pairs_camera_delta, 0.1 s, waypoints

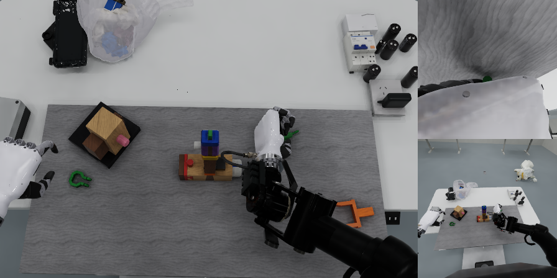R 183 -5 1003, 43 9 90, -48 -82 32, 13, tips -55 118 183, -63 158 202, -63 120 151, -83 124 141, -103 129 132. L -305 47 828, 49 -5 87, 20 -96 -17, 36, tips 36 110 188, 38 182 198, 43 127 147, 64 131 139, 85 135 132. Camera 977, 0 -36 -93

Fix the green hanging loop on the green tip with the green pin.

R: position x=+10 y=-9 z=-50 rotation rx=+0.2 ry=-6.7 rz=+2.1 grip=-13 thumb thumb_x=+0 thumb_y=+0 thumb_z=+0 middle middle_x=+0 middle_y=+0 middle_z=+0 | L: position x=+0 y=+14 z=+37 rotation rx=-10.3 ry=-3.7 rz=+1.9 grip=+13 thumb thumb_x=+0 thumb_y=-2 thumb_z=+0 index index_x=+0 index_y=+3 index_z=+0 middle middle_x=+0 middle_y=+0 middle_z=+0
